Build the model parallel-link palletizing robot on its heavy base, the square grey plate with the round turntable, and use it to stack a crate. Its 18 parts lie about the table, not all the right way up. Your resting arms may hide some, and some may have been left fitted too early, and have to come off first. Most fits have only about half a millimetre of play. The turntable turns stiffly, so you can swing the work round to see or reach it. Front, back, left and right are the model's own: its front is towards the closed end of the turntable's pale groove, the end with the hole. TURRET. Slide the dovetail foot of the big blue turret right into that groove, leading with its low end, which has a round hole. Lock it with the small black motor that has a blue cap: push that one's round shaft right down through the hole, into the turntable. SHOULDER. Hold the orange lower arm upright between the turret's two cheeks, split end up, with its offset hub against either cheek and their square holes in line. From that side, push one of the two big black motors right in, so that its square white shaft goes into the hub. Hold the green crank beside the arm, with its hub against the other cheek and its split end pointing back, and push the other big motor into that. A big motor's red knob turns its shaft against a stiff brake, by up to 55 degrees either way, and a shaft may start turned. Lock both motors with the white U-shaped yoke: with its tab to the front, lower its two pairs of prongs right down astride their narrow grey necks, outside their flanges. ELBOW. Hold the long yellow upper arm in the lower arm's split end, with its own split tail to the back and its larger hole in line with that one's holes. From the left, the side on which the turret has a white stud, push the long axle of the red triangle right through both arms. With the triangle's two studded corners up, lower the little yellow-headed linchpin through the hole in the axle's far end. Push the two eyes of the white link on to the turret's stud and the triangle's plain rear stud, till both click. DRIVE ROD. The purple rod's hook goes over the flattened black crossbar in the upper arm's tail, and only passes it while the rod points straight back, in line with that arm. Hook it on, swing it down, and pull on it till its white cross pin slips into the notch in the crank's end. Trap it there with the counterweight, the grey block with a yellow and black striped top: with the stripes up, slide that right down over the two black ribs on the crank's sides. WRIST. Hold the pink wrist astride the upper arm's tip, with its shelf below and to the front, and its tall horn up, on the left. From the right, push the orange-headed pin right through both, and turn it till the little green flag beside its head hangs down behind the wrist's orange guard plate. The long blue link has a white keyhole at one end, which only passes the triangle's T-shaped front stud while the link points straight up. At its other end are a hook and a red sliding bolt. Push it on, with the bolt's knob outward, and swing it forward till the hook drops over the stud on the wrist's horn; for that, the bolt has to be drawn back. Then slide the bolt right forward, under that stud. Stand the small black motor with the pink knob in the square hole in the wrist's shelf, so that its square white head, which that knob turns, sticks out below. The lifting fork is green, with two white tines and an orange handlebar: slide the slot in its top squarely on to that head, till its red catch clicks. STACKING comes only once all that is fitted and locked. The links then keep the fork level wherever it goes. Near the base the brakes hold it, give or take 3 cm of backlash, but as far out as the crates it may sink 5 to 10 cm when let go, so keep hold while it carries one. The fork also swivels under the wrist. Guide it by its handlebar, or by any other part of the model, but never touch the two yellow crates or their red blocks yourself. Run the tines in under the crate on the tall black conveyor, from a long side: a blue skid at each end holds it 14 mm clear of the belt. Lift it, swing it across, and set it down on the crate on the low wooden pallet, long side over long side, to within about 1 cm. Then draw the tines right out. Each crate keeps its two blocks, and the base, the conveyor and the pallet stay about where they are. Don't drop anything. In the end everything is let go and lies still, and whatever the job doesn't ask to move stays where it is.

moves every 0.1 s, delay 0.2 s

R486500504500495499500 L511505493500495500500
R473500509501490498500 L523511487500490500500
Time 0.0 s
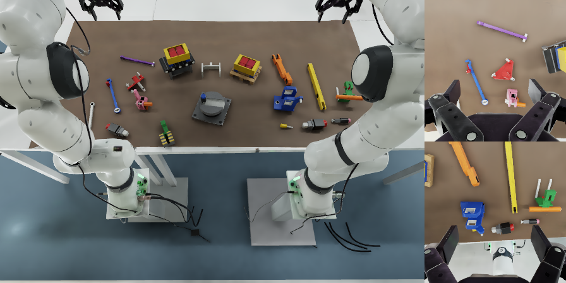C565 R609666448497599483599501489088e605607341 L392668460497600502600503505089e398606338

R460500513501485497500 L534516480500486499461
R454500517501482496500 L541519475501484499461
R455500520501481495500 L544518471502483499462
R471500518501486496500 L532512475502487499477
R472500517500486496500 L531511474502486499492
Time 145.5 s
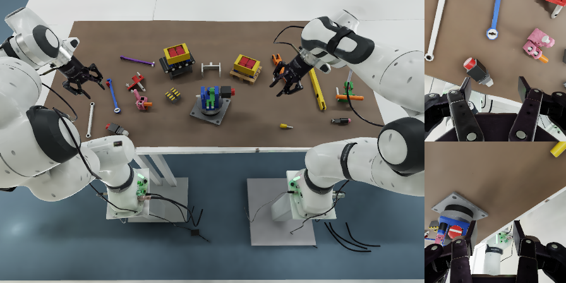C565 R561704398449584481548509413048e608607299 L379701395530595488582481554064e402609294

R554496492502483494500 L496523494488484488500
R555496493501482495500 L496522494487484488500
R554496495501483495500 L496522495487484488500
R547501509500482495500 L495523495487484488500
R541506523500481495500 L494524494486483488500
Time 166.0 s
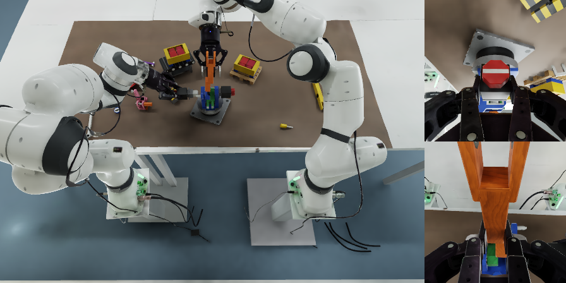C565 R494687404502548412400498497023e576648386 L463713404571570503497499600039e406608299

R500504501
R499502501
hold
hold
R498501500
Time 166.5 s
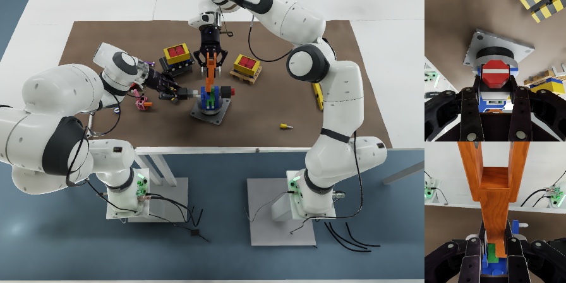C565 R494688405503550413400497495023e576648386 L463713404571570503497499600039e406608299

R496501500
R495502500
R494502500
R495504500
R497505501
R498507502
R498509502
R498511502
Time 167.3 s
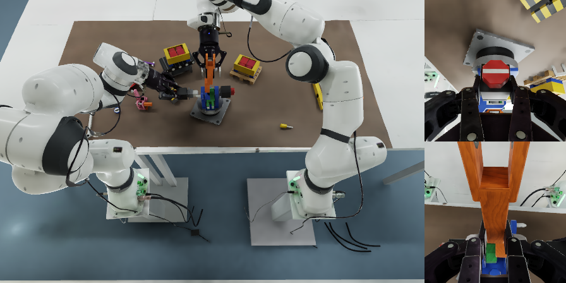C565 R493689404503550414400497495023e575649386 L463713404571570503497499600039e406608299

R498513502
R497515501499501498490
R500500500500500500490
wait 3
R500496500
R500492500
R500489500
R500485500
R500486499
R500488498
R501490497
R502491497
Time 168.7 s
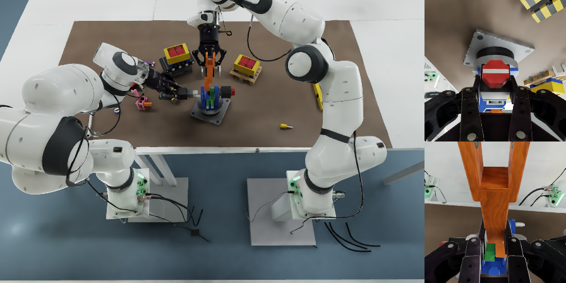C565 R493687405502551414400496495023e575649386 L463713404571570503497499600039e406608299

R503492497
R503492497
R502493498
R500494498
R500496499
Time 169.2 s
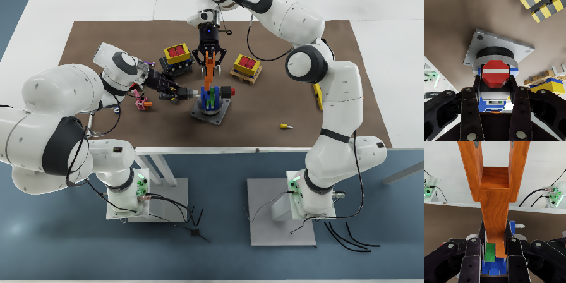C565 R493686405503551414400496495023e575649385 L463713404571570503497499600039e406608299

R499498499
hold
hold
hold
R501500500499500502490
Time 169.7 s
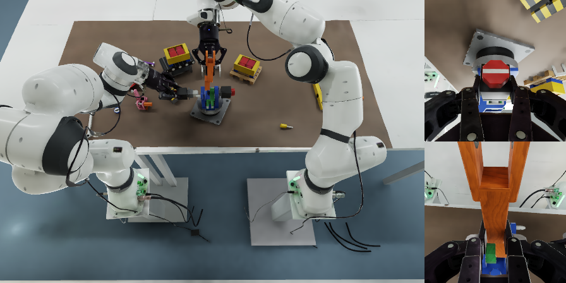C565 R494685404503551414400497495023e575649385 L463713404571570503497499600039e406608299

R502501500498501503490
R504502500498501504490
R506504501498501505490
R507506501499500505490
R506507500499500505490
R504507498500500504490
R502508497500500504490
